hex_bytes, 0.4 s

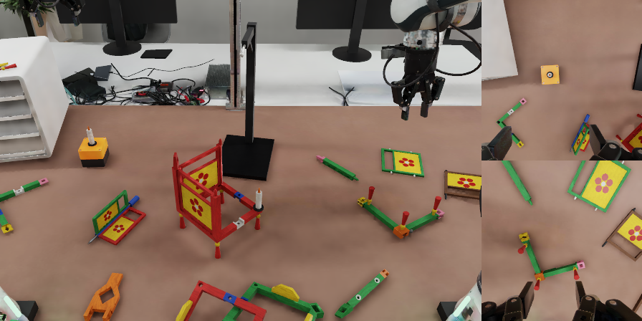R 458 541 951, 7 98 -21, 97 -2 23, 49. L -456 351 1057, 3 100 9, 100 -4 1, 84. Camera 817, 0 59 81, 100 -1 0

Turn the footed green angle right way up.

76B6C2AA97E078D6DC8E7800800800800800800015
